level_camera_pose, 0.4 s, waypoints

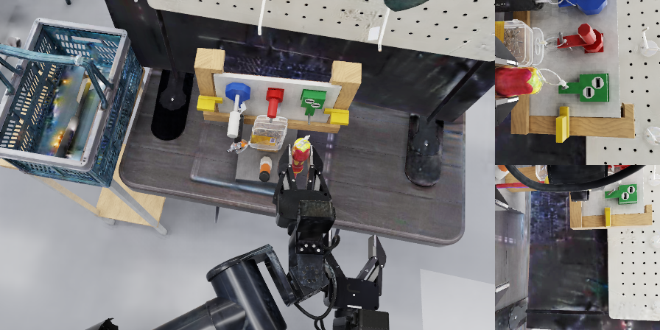R 181 718 118, 11 6 99, 99 1 -11, 71. L 88 646 244, 2 11 99, 100 2 -2, 30. Camera 857, 0 94 33, 100 0 0
R545680279511506599599501489071 L522661311502511599600502498030

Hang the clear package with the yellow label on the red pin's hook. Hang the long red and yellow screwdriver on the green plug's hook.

R551682274511507599599501489071 L524661312502511599600502498017
